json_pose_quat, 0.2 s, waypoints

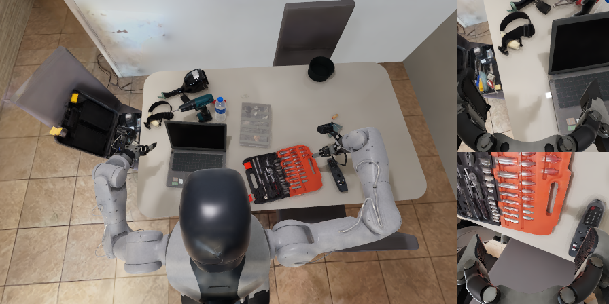R 379 -506 195, 7 29 -96, 28 -92 -26, 121. L 460 342 276, 79 -23 -57, -28 -96 0, 121. Camera 55 -39 1241, 32 -1 -95, -5 -100 -1
{"right": {"position": [0.379, -0.506, 0.195], "rotation": [0.139, -0.979, -0.137, -0.055], "gripper": 0.121}, "left": {"position": [0.460, 0.342, 0.276], "rotation": [0.064, 0.877, -0.123, 0.459], "gripper": 0.121}}

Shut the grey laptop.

{"right": {"position": [0.366, -0.516, 0.187], "rotation": [0.158, -0.979, -0.117, -0.053]}}
